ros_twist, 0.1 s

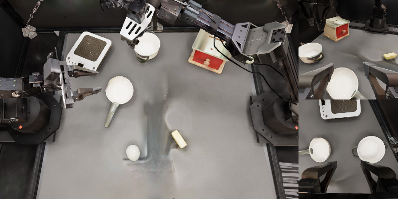R 227 64 196, 6 19 -98, 88 -47 -4, 52. L 78 190 183, 25 -91 -32, -96 -28 3, 52. Camera -202 1 766, 35 3 -94, 1 -100 -3

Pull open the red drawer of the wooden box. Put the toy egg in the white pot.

right_twist: {linear: {x: 0.000, y: 0.000, z: 0.000}, angular: {x: 0.00, y: 0.00, z: 0.00}}
right_gripper: {position: 0.052}
left_twist: {linear: {x: -0.049, y: -0.067, z: -0.005}, angular: {x: 0.17, y: 0.61, z: 0.00}}
left_gripper: {position: 0.052}
